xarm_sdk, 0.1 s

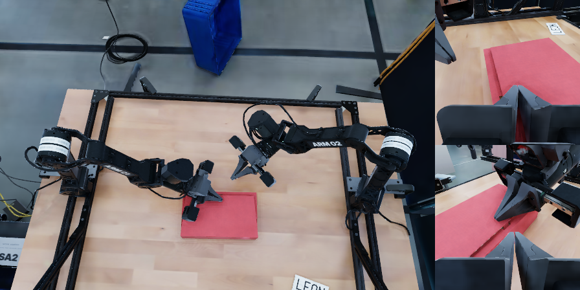R 40 -40 106, -59 70 -40, 77 64 -1, 0. L -25 6 74, -21 -87 -45, -97 24 0, 0. Camera -224 7 992, 38 1 -92, 5 -100 1
right.set_servo_cartesian([39.7, -39.9, 106.3, -179.1, -66.4, 129.3])
right.set_gripper_position(0)
left.set_servo_cartesian([-24.9, 5.7, 74.1, 179.6, -62.9, -103.3])
left.set_gripper_position(0)

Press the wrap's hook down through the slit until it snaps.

right.set_servo_cartesian([40.0, -40.0, 106.2, -179.2, -66.4, 129.4])
left.set_servo_cartesian([-24.7, 7.7, 66.7, 179.8, -61.9, -103.6])
